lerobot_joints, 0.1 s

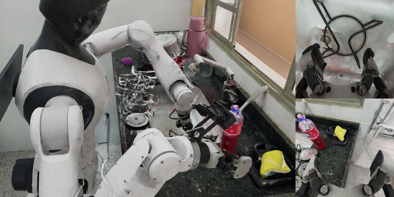R joints -82 -42 120 -131 -25 1 64, 454 -340 421, 91 27 -31, 29 -96 1, 120. L joints 160 77 -127 -78 -76 37 -18, 492 166 77, 19 8 -98, 18 -98 -5, 89. Camera 150 -827 906, 13 84 -52, 99 -15 0
{"right_j1.pos": -82.2, "right_j2.pos": -41.6, "right_j3.pos": 120.0, "right_j4.pos": -130.6, "right_j5.pos": -25.1, "right_j6.pos": 1.1, "right_j7.pos": 64.1, "right_grip.pos": 100, "left_j1.pos": 159.6, "left_j2.pos": 76.7, "left_j3.pos": -126.9, "left_j4.pos": -78.3, "left_j5.pos": -75.6, "left_j6.pos": 37.2, "left_j7.pos": -18.3, "left_grip.pos": 74}

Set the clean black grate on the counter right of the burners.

{"right_j1.pos": -82.2, "right_j2.pos": -41.6, "right_j3.pos": 120.0, "right_j4.pos": -130.6, "right_j5.pos": -25.1, "right_j6.pos": 1.1, "right_j7.pos": 64.1, "right_grip.pos": 100, "left_j1.pos": 163.5, "left_j2.pos": 78.0, "left_j3.pos": -126.2, "left_j4.pos": -74.6, "left_j5.pos": -74.9, "left_j6.pos": 35.7, "left_j7.pos": -17.9, "left_grip.pos": 73}
